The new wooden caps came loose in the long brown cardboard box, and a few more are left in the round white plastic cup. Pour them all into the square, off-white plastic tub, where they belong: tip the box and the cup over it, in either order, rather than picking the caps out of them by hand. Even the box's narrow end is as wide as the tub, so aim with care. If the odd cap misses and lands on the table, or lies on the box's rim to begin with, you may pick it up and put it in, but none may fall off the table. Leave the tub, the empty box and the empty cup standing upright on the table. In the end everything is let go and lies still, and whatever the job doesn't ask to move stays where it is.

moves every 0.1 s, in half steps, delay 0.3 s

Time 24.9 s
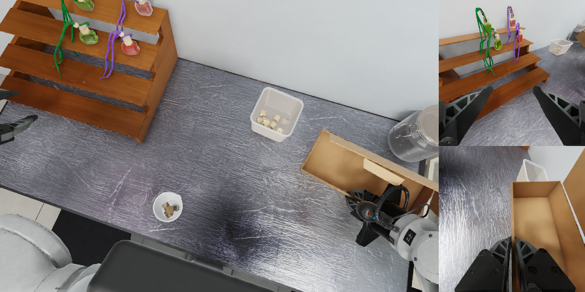C572 R574683280472581552546463581005e593605169 L390662328560557557568502427083e388632221

R508516478479500513496
R508518478481500513496
R507518477480500511496
R505518477482500510496
R504512486487500506496
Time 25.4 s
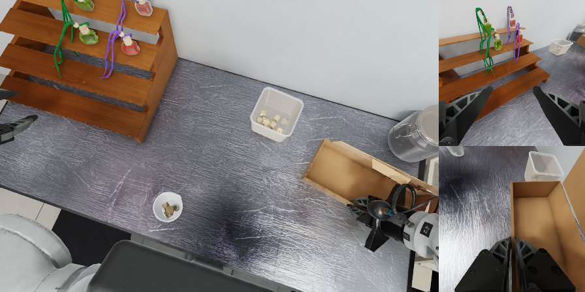C572 R576687274461584538550484585005e597602175 L390662328560557557568502427083e388632221

R504512488493500504496
R504512486495498504496
R503512484493500504496
R502512487
R501512489
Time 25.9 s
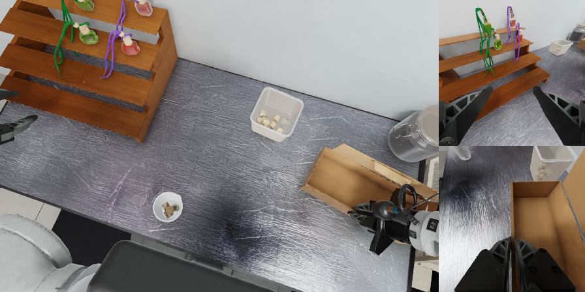C572 R577691270456585529551497586005e600599180 L390662328560557557568502427083e388632221

R501510489
R503510489
R501508491
R500508494
R500508494
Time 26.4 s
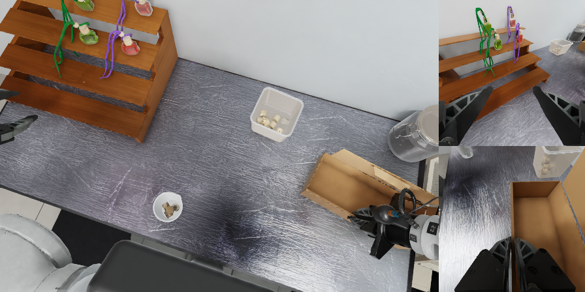C572 R577693267454585527551500586005e600598181 L390662328560557557568502427083e388632221

R502510493
R502510493
R500510494
R500508494
R500506494
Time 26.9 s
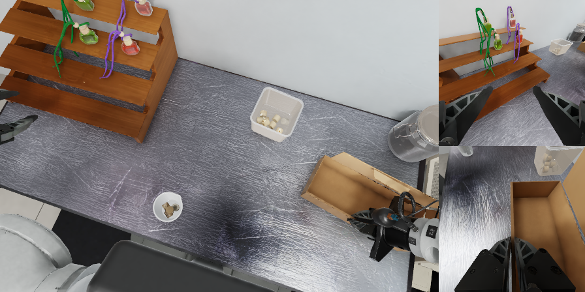C572 R578695266454585527551500586005e600599180 L390662328560557557568502427083e388632221

R501508496
R501510496
R501510496
R499508498
R499508498
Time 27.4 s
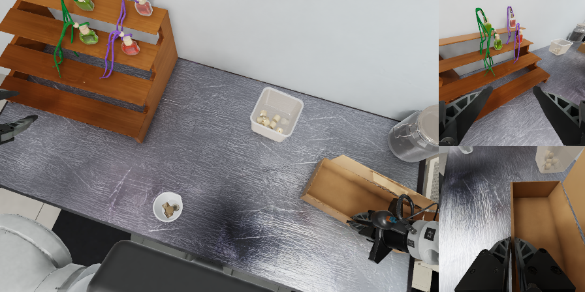C572 R578697265454585527551500586005e600599180 L390662328560557557568502427083e388632221

R499504498
hold
hold
hold
hold
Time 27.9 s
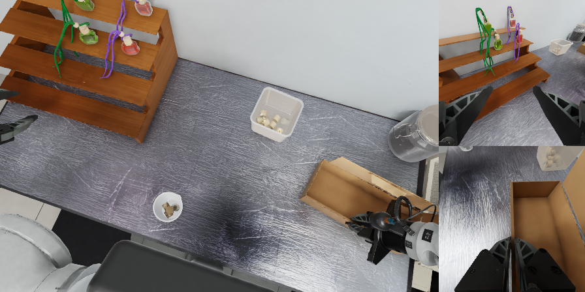C572 R578698265454585527551500586005e601598181 L390662328560557557568502427083e388632221

R499500498500498500521
R499500498500498500521
R502500499500500500515
hold
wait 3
R503492497
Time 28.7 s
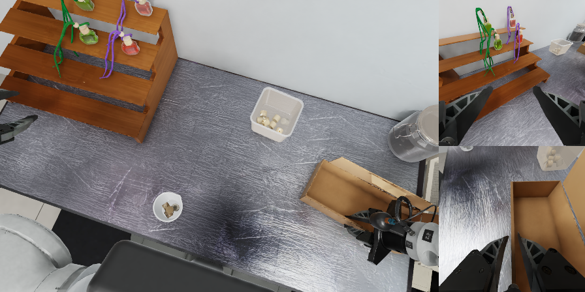C572 R578698265454585527551500586024e600598181 L390662328560557557568502427083e388632221

R509486495
R511480494
R511480494
R511480494
R511480494
R511480494500500500506
R508478493500500500506
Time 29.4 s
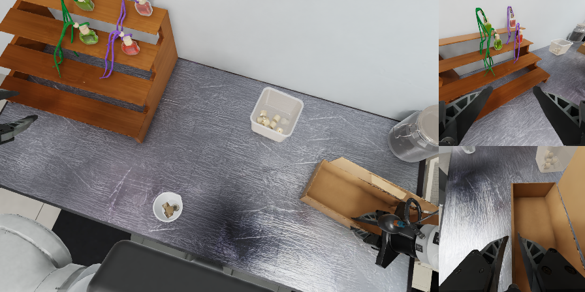C572 R581694263454585527550500586024e598601177 L390662328560557557568502427083e388632221

R508478491500500500506
R506480492
R503480489502500499505
R499480485
R495482485
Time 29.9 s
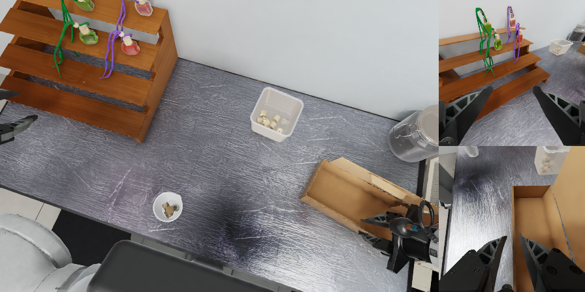C572 R583689261454585526550500586031e595603172 L390662328560557557568502427083e388632221

R493484485
R495490491
R497496497
hold
hold
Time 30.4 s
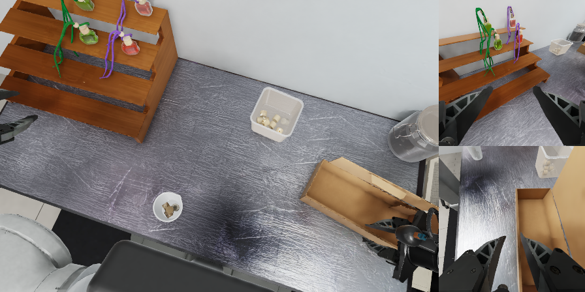C572 R583685257454585527550500586035e591605168 L390662328560557557568502427083e388632221

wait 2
L515514493498504501500e501500496
L551550470497518503500e505500484
L605594435494536506500e511498469
L650624395492550503500e516494454
L685624358494560494500e520490445
L698604330495560485500e522486440
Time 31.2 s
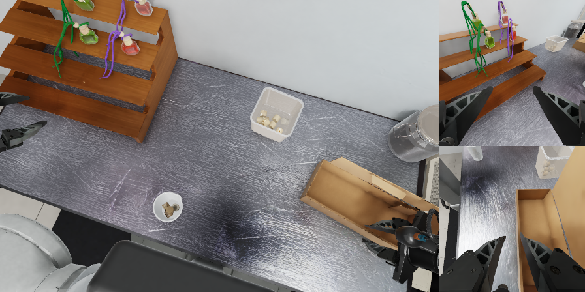C572 R583685257454585527550500586035e591605167 L397668324563558551561504421083e389632219

L699570320499556477500e523484442
L679534328499546471500e522482446
L641508360499534473500e518484458
L587498412500520481500e512488473
L536496463499508492500e504494488
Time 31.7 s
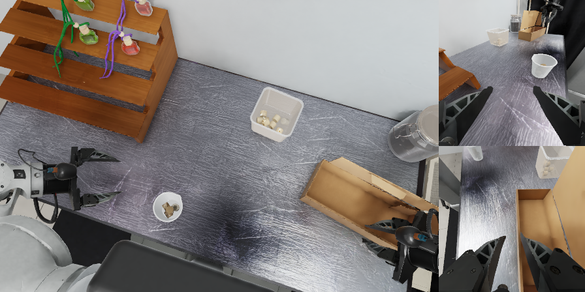C572 R583685257454585527550500586035e591605167 L443692288585550514515501401083e394630207

L508498491
hold
hold
hold
L508504499
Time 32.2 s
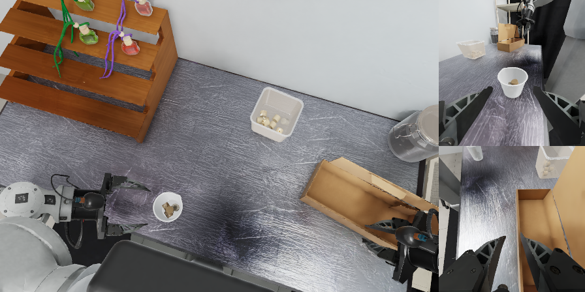C572 R583685257454585527550500586035e591605167 L458692273591541502503500400083e396628202

L515510499
L521512499e488494508
L523510501e485492511
L521512495
L524512496
L523510501
L524510503
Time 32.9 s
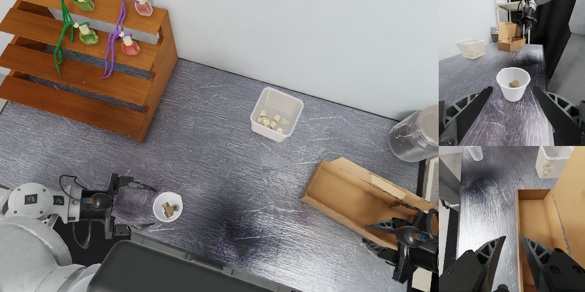C572 R583685257454585527550500586035e591605167 L462694273591541503503500400083e395628203

L526510502
L526510502
L515506501
L513506502
L513508502
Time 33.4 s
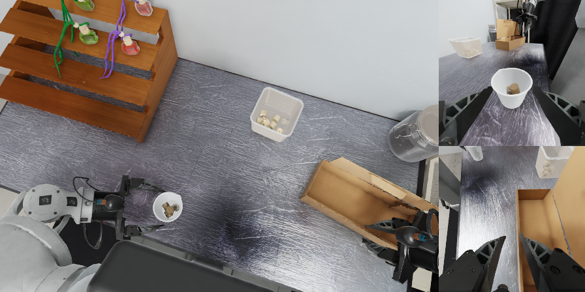C572 R583685257454585527550500586035e591605167 L468697272591541502503500400083e396630204

L513506502
L509504501
L509504501
L509504501
L511504501
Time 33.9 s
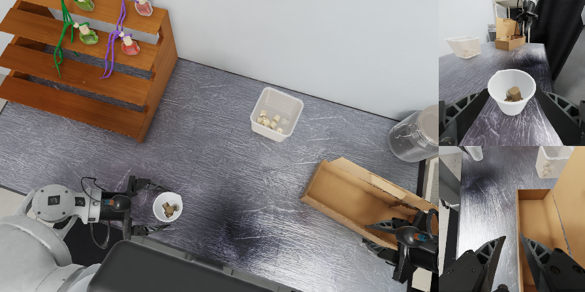C572 R583685257454585527550500586035e591605167 L471698272591541502503500400083e398632204

L511506501
L509504501
L503502501500498500494
L501502502500498500494
L500502500500500500488
